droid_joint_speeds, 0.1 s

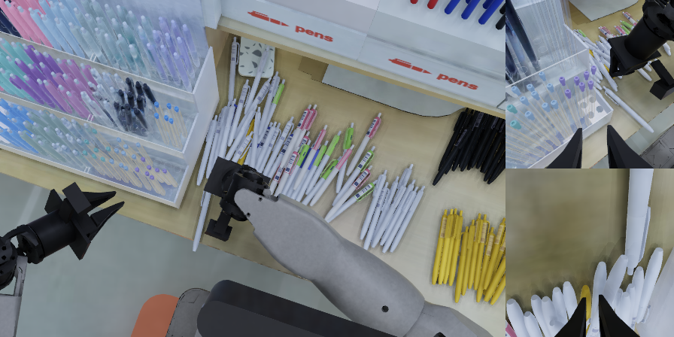R joints -26 -15 69 103 76 14 79, 387 173 27, 28 23 -93, 2 97 24, 10. L joints -55 13 36 -139 12 21 52, 255 328 182, 72 -49 -50, -57 -82 0, 20. Camera 154 53 1193, 22 7 -97, 32 -95 0

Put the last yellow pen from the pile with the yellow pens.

[0.00, 0.03, 0.00, -0.02, 0.02, 0.00, -0.01, 0.88, 0.00, 0.00, 0.00, 0.00, 0.00, 0.00, 0.00, 0.77]
